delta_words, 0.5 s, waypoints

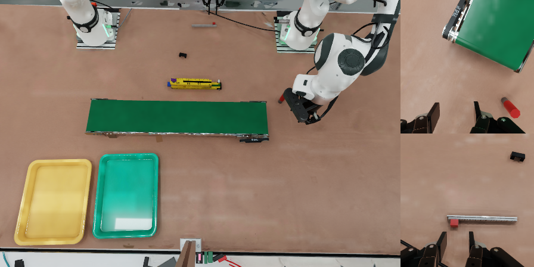R 75 988 999, -3 79 -61, -100 -4 -1, 35. L 394 871 370, -1 100 -1, -41 0 91, 52. Camera 1036, 1 95 32, 100 -1 0

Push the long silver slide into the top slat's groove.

R right 7 near 7 tipnear 3 tipright 2 open 1 L down 2 near 3 tipright 1 open 1
